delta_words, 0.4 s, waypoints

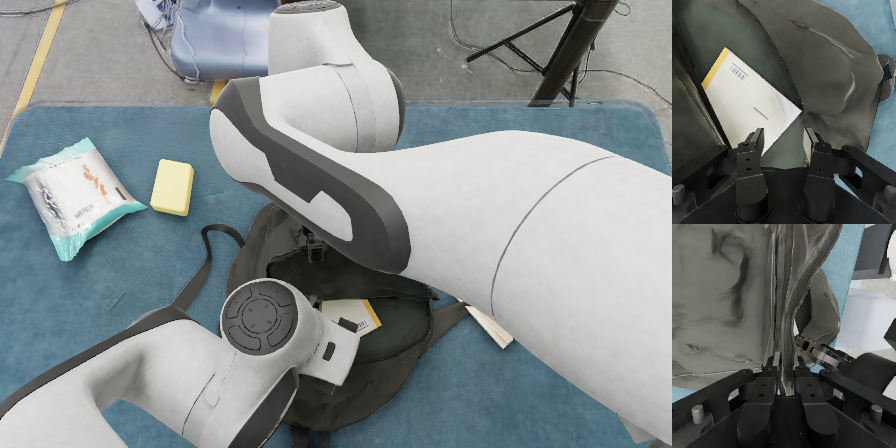R -38 636 232, -2 90 -44, 13 -43 -89, 9. L -62 750 113, 4 100 8, -38 8 -92, 42. Camera 847, -1 92 39, 100 1 0

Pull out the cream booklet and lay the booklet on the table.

R left 3 up 4 near 4 ccw 1 tipleft 1 close 9 L right 5 down 4 away 1 close 1
